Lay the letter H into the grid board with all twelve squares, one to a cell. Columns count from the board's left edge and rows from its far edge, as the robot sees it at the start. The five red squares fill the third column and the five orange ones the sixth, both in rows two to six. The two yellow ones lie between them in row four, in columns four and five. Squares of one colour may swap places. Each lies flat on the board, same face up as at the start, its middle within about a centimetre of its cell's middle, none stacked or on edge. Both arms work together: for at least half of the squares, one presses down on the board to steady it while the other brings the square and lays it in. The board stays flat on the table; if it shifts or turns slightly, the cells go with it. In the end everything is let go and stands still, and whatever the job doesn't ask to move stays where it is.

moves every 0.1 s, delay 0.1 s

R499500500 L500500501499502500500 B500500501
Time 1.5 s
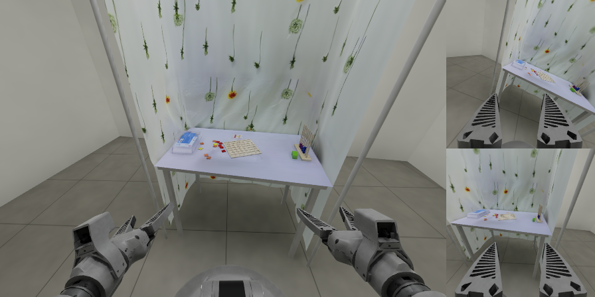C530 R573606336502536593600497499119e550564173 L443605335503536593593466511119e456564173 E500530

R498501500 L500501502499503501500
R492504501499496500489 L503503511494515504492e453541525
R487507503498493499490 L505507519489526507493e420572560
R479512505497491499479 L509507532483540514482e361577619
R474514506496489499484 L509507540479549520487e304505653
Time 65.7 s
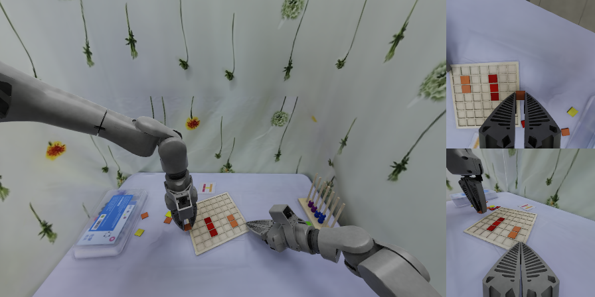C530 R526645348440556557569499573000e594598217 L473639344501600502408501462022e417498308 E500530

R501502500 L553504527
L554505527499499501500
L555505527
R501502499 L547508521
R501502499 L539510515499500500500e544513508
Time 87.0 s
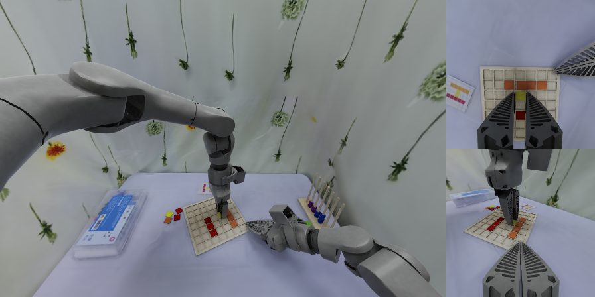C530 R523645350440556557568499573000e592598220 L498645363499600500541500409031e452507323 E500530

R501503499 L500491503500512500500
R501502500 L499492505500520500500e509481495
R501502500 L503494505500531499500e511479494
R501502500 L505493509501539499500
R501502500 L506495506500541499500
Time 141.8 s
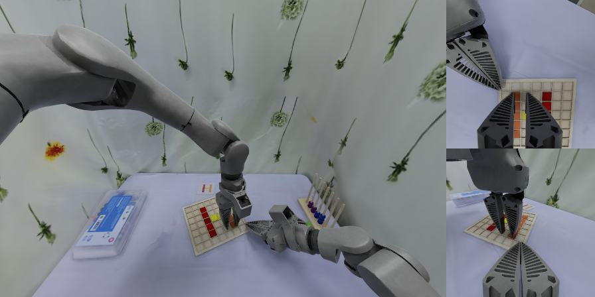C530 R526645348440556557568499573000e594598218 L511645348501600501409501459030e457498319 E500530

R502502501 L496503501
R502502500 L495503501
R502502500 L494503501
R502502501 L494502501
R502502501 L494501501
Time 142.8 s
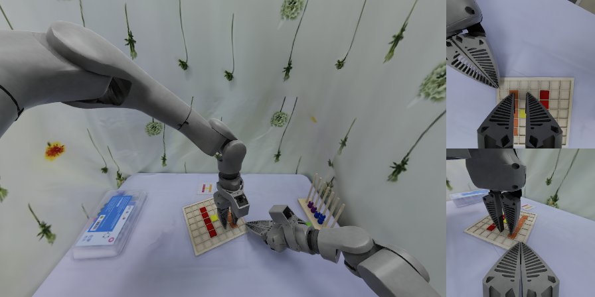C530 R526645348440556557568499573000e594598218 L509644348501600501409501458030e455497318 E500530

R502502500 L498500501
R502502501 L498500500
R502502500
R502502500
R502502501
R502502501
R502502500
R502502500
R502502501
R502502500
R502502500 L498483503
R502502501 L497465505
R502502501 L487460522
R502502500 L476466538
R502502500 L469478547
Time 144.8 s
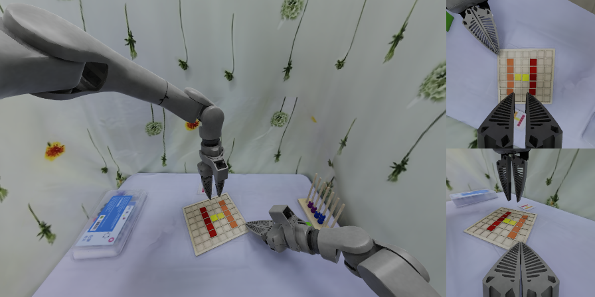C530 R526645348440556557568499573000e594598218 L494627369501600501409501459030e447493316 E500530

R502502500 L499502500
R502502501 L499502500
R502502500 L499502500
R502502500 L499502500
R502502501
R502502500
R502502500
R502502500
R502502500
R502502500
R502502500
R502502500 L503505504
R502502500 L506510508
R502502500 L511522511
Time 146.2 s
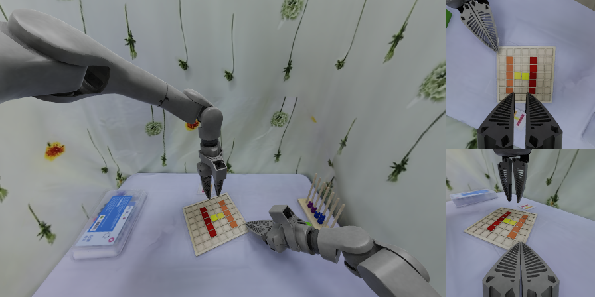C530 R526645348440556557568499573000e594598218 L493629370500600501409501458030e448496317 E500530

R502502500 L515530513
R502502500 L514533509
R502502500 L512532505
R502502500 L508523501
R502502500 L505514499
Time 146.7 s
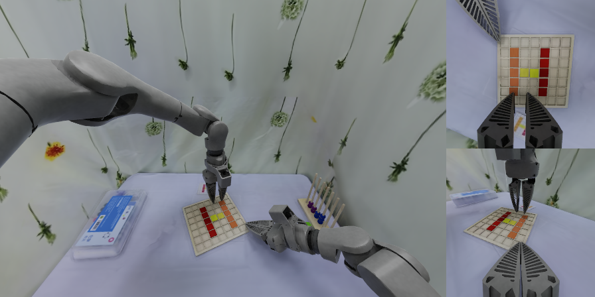C530 R526645348440556557568499573000e594598218 L497642375500600501409501458030e455506321 E500530

R502502500 L503506499
R502502500 L502502500
R502502500 L502500500
R502502500 L502500500
R502502500 L502500500
R502502500 L502500500
R502502500
R502502500
R502502500
R502502500
R502502500
R502502500
R502502500
R502502500
R502502500 L500502500
R502502500 L500503500
R502502500 L499503500
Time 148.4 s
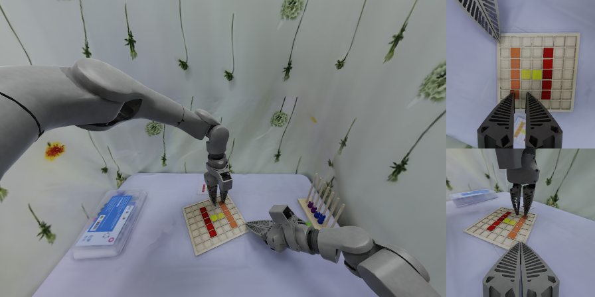C530 R526645348440556557568499573000e594598218 L498645375500600501409501458030e456509321 E500530

R502502500 L499503500
R502502500 L498503499
R502502500 L497502499
R502502500 L496502499
R502502500 L496501499
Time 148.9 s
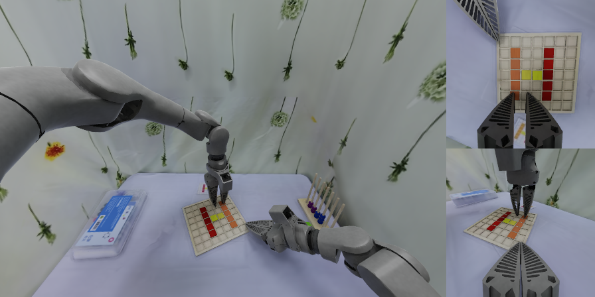C530 R526645348440556557568499573000e594598218 L499646375501600501409501459030e456509322 E500530

R502502500 L495501500
R502502500 L495501500
R502502500 L495497499
R502502500 L495493497
R502502500 L485494471
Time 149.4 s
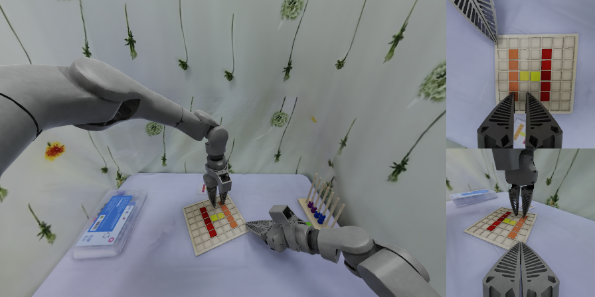C530 R526645348440556557568499573000e594598218 L498645374501600501409501459031e454507321 E500530

R502502500 L474497446
R502502500 L477498454
R502502500 L486498476
R502502500 L493501492
R502502500 L497503498
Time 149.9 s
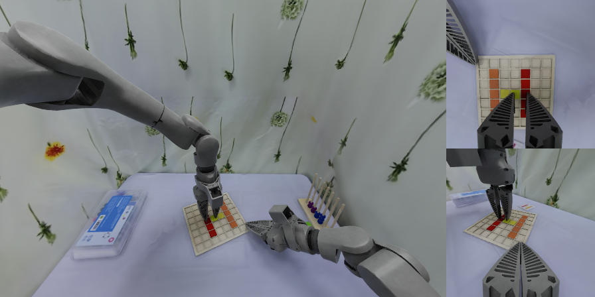C530 R526645348440556557568499573000e594598218 L490645356501600501409501459031e444498318 E500530

R502502500 L499503502
R502502500 L498503501
R502502500 L499503499
R502502500 L499502499
R502502500 L500502498
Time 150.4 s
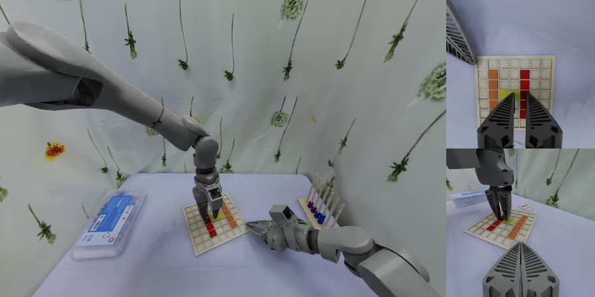C530 R526645348440556557568499573000e594598218 L490645355501600501409501459031e443498318 E500530

R502502500 L500501498
R502502500 L500498499
R502502500 L500495500
R502502500 L499496500
R502502500 L499498500
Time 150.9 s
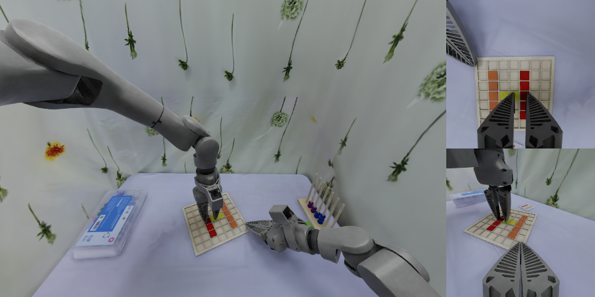C530 R526645348440556557568499573000e594598218 L491645355500600501409501459031e443497317 E500530

R502502500
R502502500
R502502500
R502502500
R502502500
R502502500
R502502500
R502502500
R502502500
R502502500
R502502500
R502502500 L502482505
R502502500 L503464510
R502502500 L506461527
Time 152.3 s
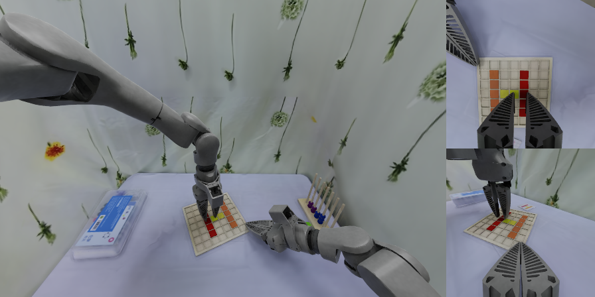C530 R526645348440556557568499573000e594598218 L491640355500600501409500458031e443496317 E500530

R502502500 L507467540
R502502500 L507480533
R502502500 L505491519
R502502500 L503498507
R502502500 L502501501
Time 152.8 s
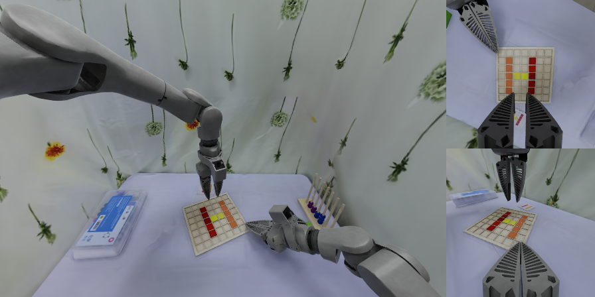C530 R526645348440556557568499573000e594598218 L493628369500600502409501458031e446493316 E500530

R502502500 L501502498
R502502500 L501502498
R502502500 L501502498
R502502500 L501502498
R502502500
R502502500
R502502500
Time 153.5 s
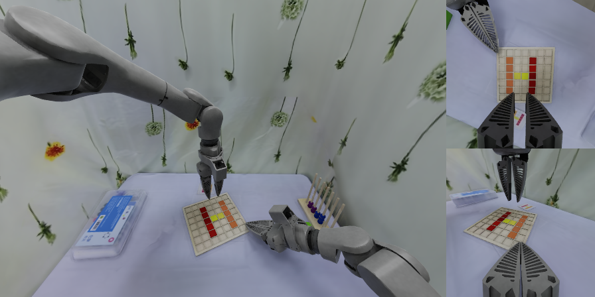C530 R526645348440556557568499573000e594598217 L493628369500600501409501458031e447494317 E500530

R502502500
R502502500
R502502500
R502502500
R502498500
R502494500
R504485498500501500514
R505476495500500501508
R506471489500500501522
R510471485500500501516
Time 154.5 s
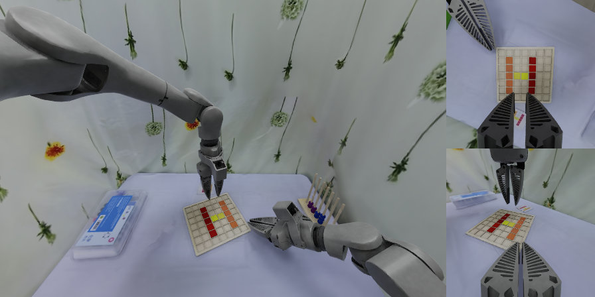C530 R530638347442557558570499572013e595597216 L493628369500600501409501458031e447494317 E500530

R509476484500499501523
R507482485500499501515
R503488489500499501508
R501492492
R499495495
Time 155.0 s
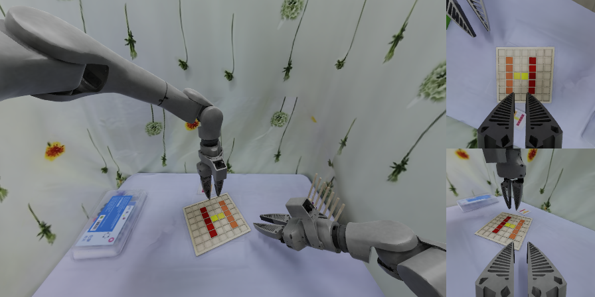C530 R535631341442557558570499572034e597595212 L493628369500600501409501458031e447494317 E500530

R497497497
R496497499
R496496500
R496496500
R496496499
R497497500
R499498500
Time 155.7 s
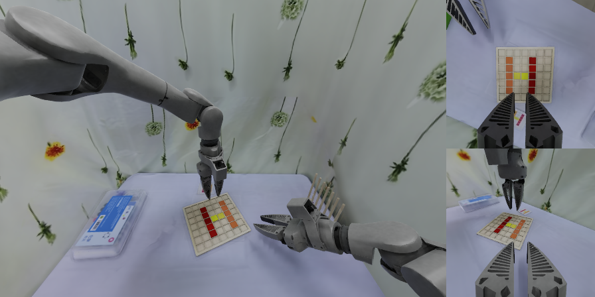C530 R534630341441557557569499572034e598594211 L493628369500600501409501458031e447494317 E500530

hold
hold
hold
hold
hold
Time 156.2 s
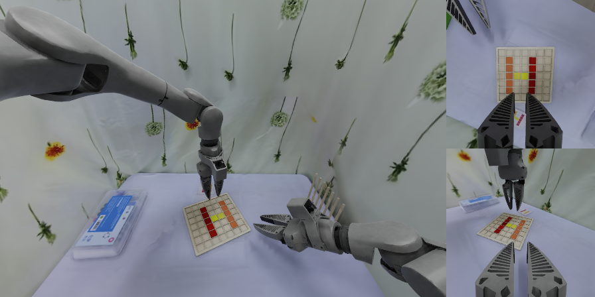C530 R534630341441557557569499572034e598594211 L493628369500600501409501458031e447494317 E500530

hold
hold
hold
hold
hold
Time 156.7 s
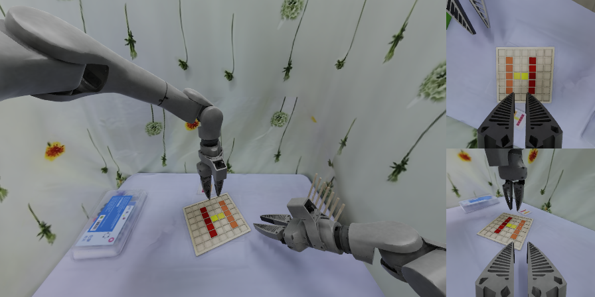C530 R534630341441557557569499572034e598594211 L493628369500600501409501458031e447494317 E500530

hold
hold
hold
hold
hold
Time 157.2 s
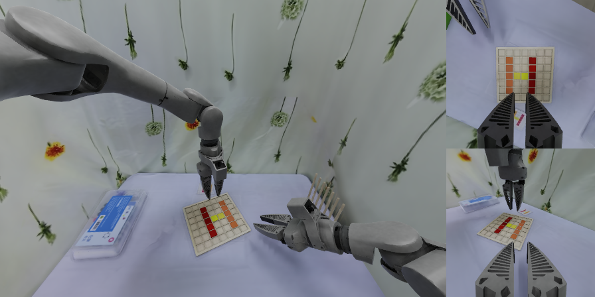C530 R534630341441557557569499572034e598594211 L493628369500600501409501458031e447494317 E500530

done
